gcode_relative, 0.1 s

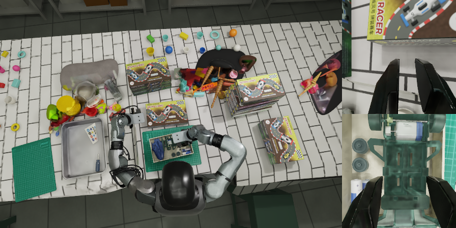R 245 -20 58, -9 45 -89, 98 19 0, 46. L 387 193 54, 40 -51 -76, -91 -13 -39, 17. Camera 73 41 1074, 30 -2 -95, -3 -100 1

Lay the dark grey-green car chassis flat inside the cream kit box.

T1 G91 G1 X-0.3 Y0.6 Z-6.1 A0.8 B0.4 C0.1 S34.2
T2 G91 G1 X0.0 Y0.0 Z0.0 A0.0 B0.0 C0.0 S16.8
